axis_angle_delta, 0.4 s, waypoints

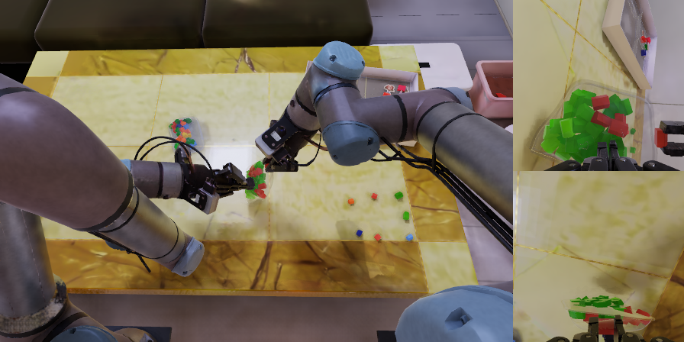R 409 5 154, -9 39 -92, -97 -23 0, 16. L 384 56 106, 21 -84 -50, 12 -49 87, 4. Camera 1 -1 857, 49 5 -87, 2 -100 -4

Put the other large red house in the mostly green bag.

right position: 0.0 0.0 -0.1; rotation: 0.68 -0.24 0.70 0.1; gripper: 3.1
left position: 0.0 0.0 0.0; gripper: 0.0
